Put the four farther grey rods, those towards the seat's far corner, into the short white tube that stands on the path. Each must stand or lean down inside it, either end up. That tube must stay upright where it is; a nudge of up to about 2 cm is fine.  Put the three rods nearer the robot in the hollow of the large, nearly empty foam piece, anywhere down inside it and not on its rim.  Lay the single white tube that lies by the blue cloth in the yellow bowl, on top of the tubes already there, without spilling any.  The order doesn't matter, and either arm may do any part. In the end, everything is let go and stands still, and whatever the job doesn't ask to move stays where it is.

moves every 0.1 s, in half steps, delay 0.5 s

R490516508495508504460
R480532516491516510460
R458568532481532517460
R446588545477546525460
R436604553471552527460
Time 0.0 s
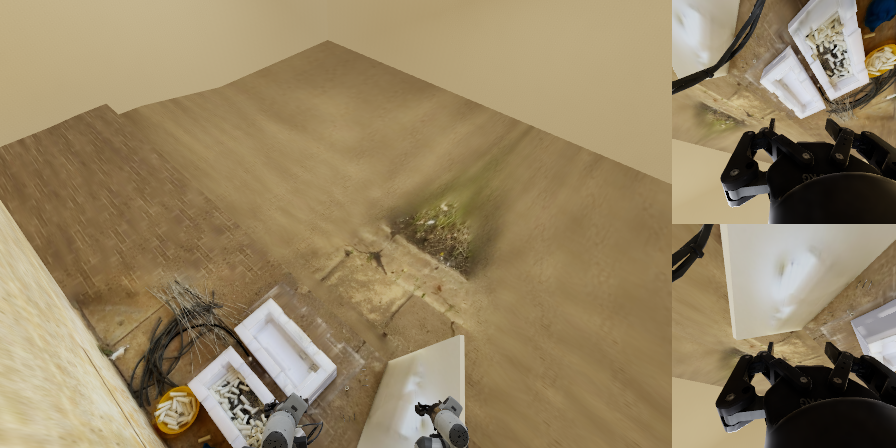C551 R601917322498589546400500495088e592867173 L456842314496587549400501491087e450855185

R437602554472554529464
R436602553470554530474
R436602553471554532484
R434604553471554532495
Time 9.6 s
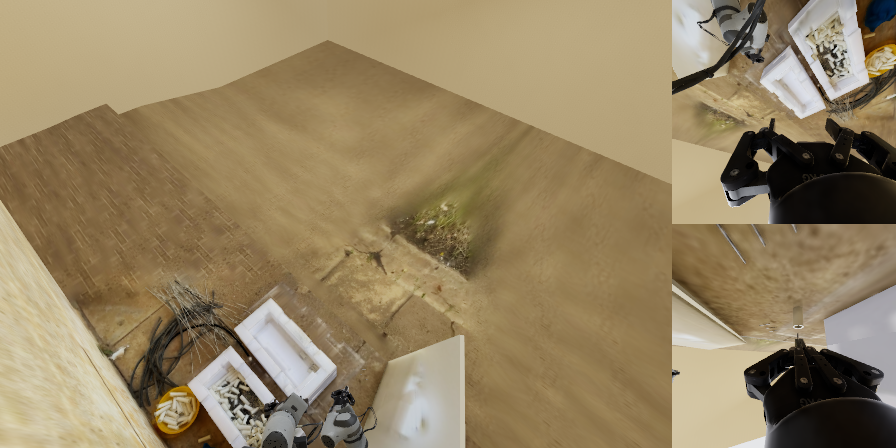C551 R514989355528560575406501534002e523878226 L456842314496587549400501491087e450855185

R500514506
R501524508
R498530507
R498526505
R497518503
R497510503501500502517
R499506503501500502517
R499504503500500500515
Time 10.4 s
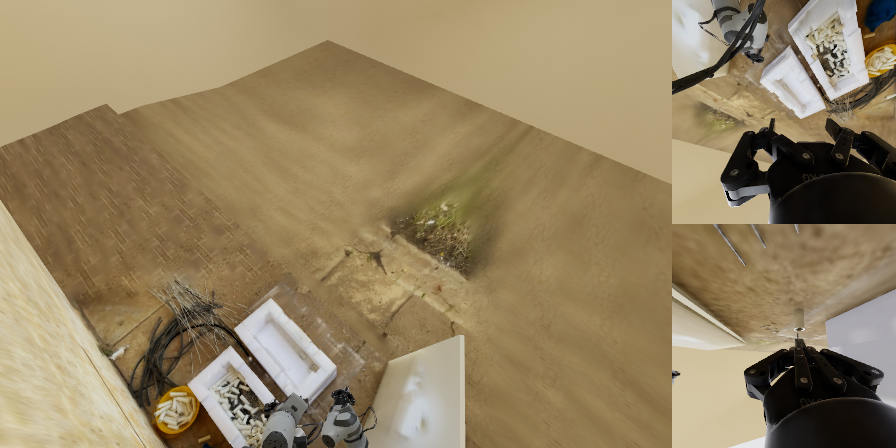C551 R514991356528560575406501535002e522879227 L456842314496587549400501491087e450855185

R499504503500500500506
hold
hold
hold
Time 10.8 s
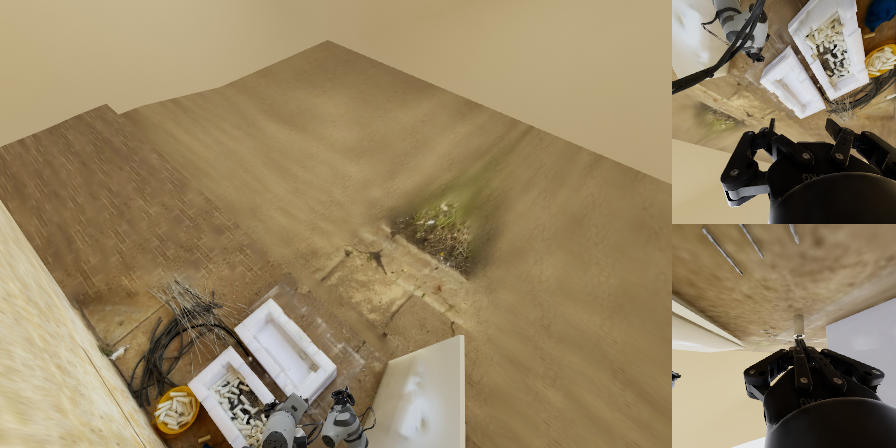C551 R514994356528559575406500535008e520882227 L456842314496587549400501491087e450855185

hold
hold
hold
hold
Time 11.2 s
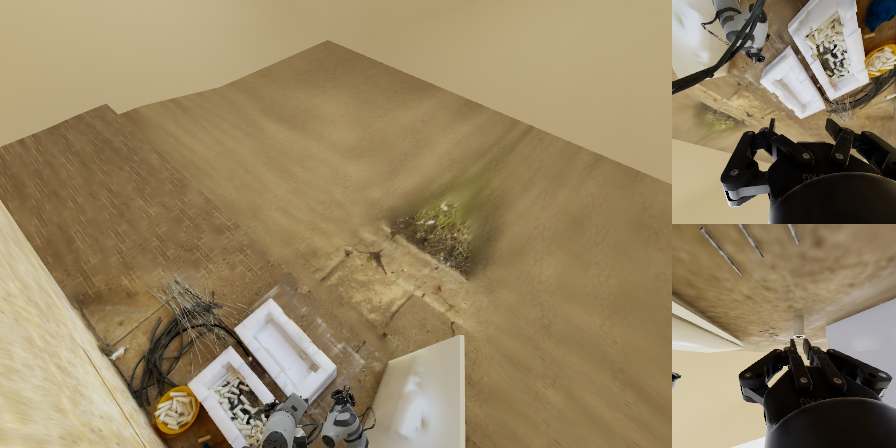C551 R514994356528559575406500535019e520882227 L456842314496587549400501491087e450855185

hold
R503492501499502503500
R504486501497504503500
R518480504486510515500
R530482506478516527500
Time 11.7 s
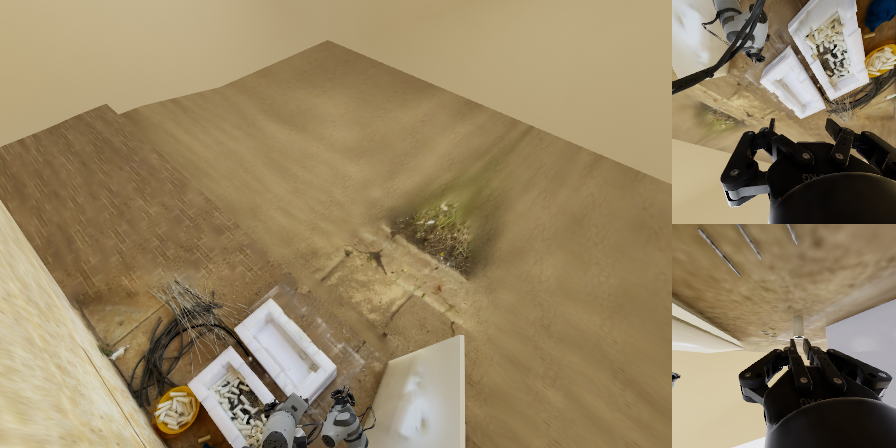C551 R514994356528559575406500535019e520882227 L456842314496587549400501491087e450855185

R545494514469522539500
R548506517465528544500
R545516514463528545500
R538516510464524543500
R523512505478514527500
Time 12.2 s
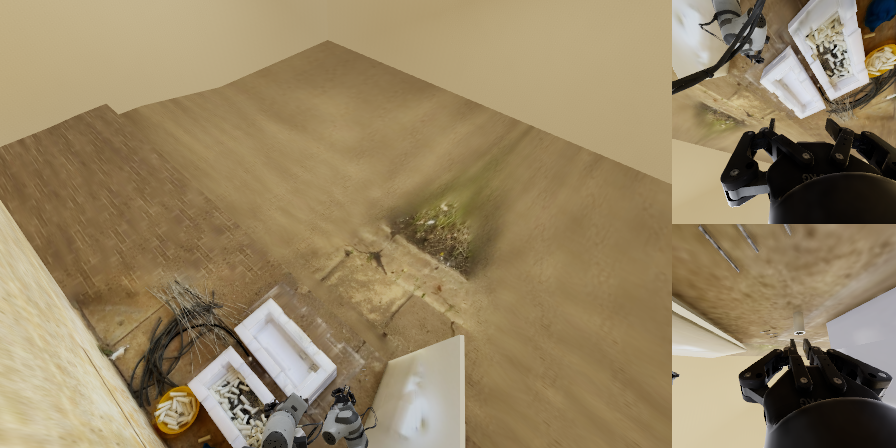C551 R516992357527565571408494540019e525876232 L456842314496587549400501491087e450855185

R517518500479514524500
R508512499484512521500
R522508507479514524500
R522500509483514523500
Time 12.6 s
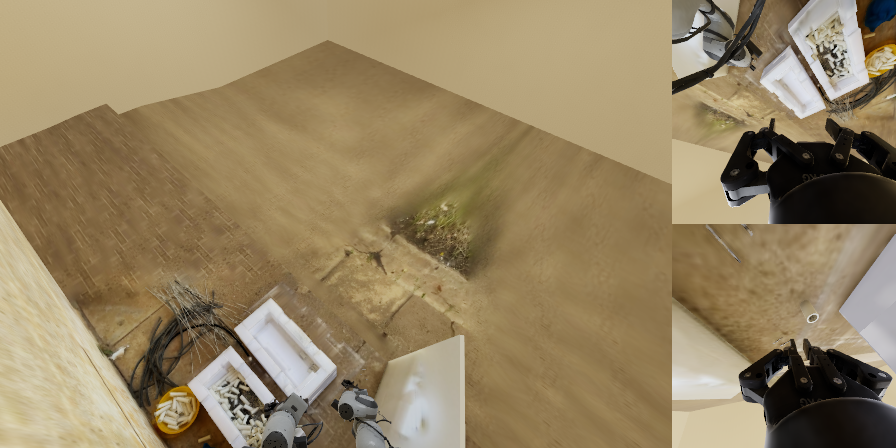C551 R526992361515586549423479560019e544859255 L456842314496587549400501491087e450855185

R518510502480514526500
R513506502483512523500
R524506506478514529500
R515502505483512523500
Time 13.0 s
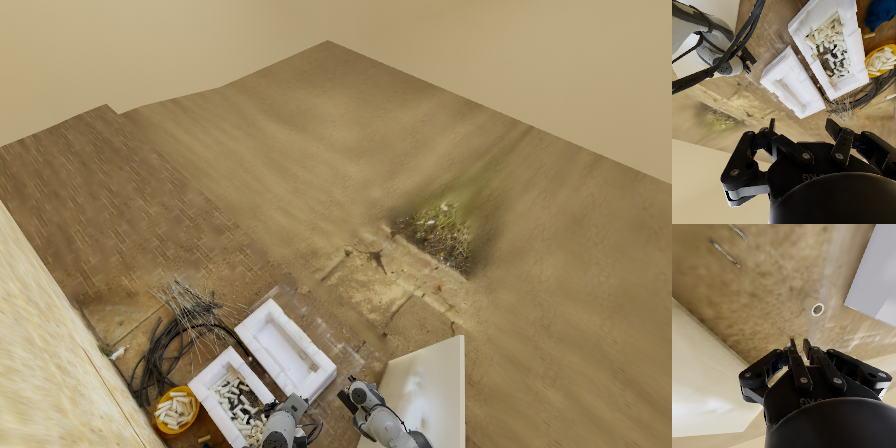C551 R531995362504593536434476571019e559856267 L456842314496587549400501491087e450855185

R522506509476516534500
R529514511468524541500
R541512519465526551500
R545510524467526550500
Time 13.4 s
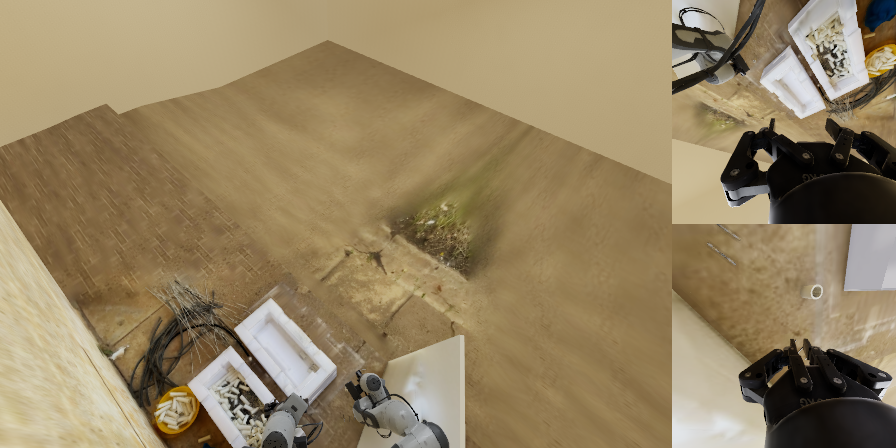C551 R536996364491597523447475581019e572855275 L456842314496587549400501491087e450855185

R529510515467526546500
R526510514471524542500
R524506513479516531500
R516504509487510522500
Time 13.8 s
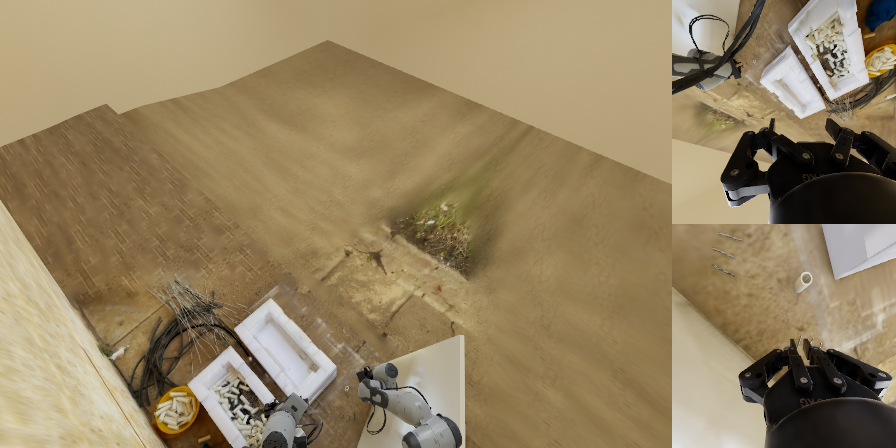C551 R542998366469595508467481593019e585857281 L456842314496587549400501491087e450855185

R498500501492504507500
R493498498
R497498497
hold
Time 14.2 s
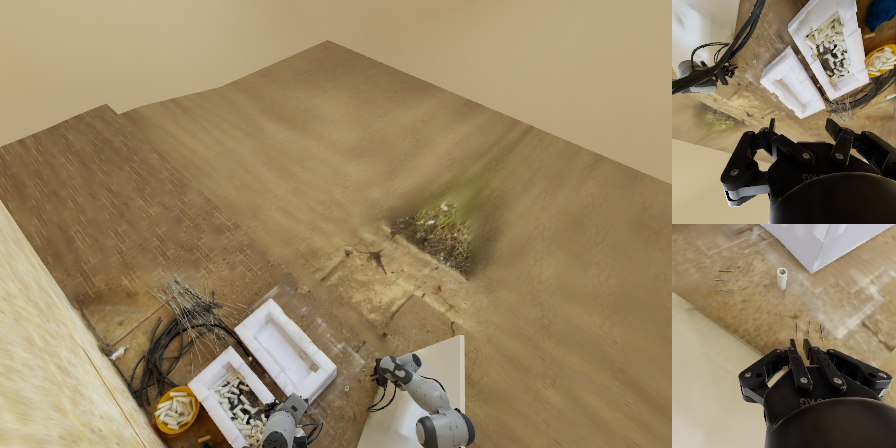C551 R551999369441581497490496599019e600864289 L456842314496587549400501491087e450855185

R503500497
R503500497
R503500497
R501500496
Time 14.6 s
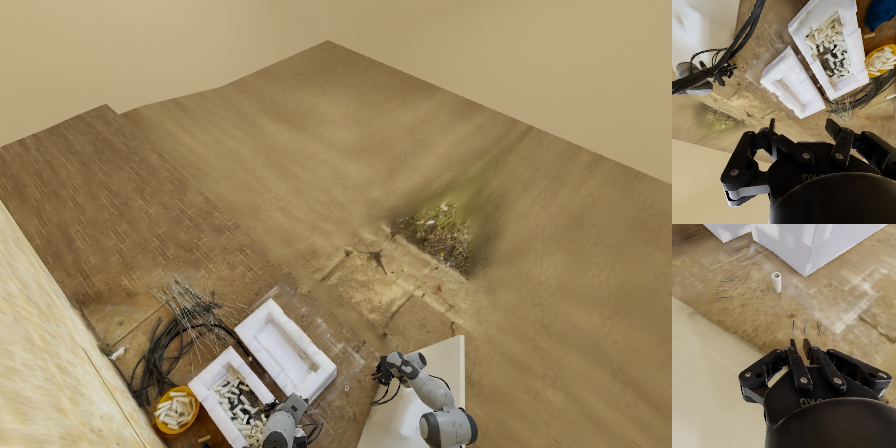C551 R551999370435576496493500600019e604867291 L456842314496587549400501491087e450855185

R501500496
hold
hold
hold
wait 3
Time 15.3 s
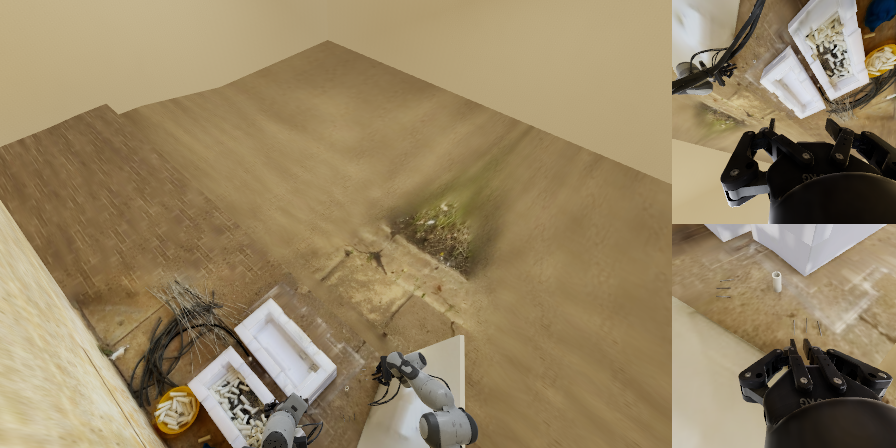C551 R552999370436576495493500600019e604866291 L456842314496587549400501491087e450855185

hold
R489504498
R476508498
R461514497
R455516499
R461516499
R470512500
R484510502
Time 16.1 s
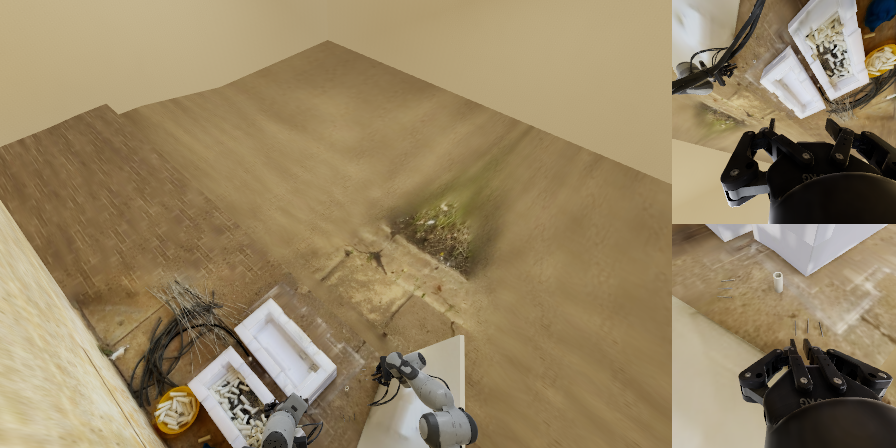C551 R551999369436577495493501600019e603866291 L456842314496587549400501491087e450855185

R494512502
R499510504
R499508504
R498506505
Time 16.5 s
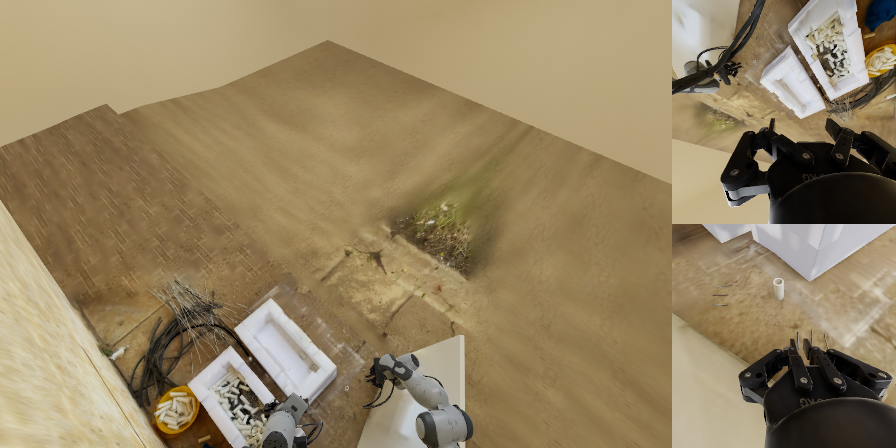C551 R543999368436577495493501600019e600868293 L456842314496587549400501491087e450855185

R499506503
R499506503503502501482
R499504503503502501482
R498504501501502502485
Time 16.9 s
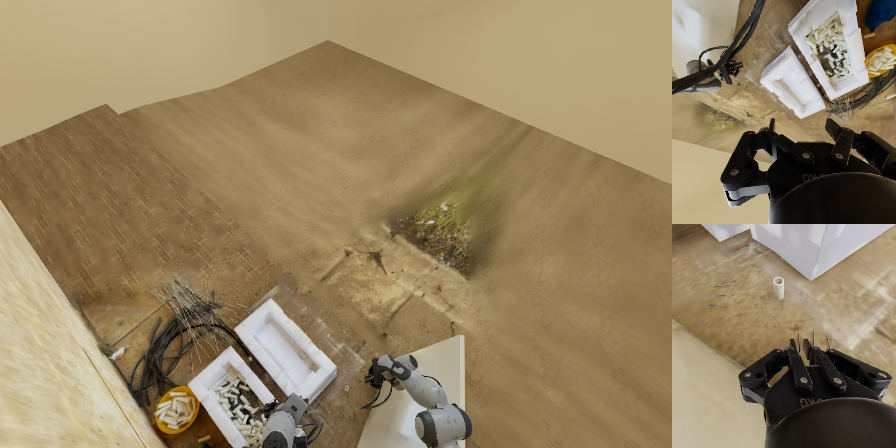C551 R541999368436577495493501600019e600869294 L456842314496587549400501491087e450855185

R497504499500500500495
R498504501
R498504501
R500504500
